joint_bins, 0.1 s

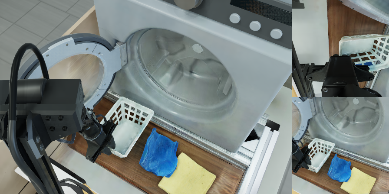R joints 32 8 57 -28 23 -32, 186 79 79, 15 -14 -98, 99 4 14, 7. Camera -6 -139 715, 47 28 -84, 51 -86 0

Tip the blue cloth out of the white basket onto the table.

132 131 126 128 129 131 0
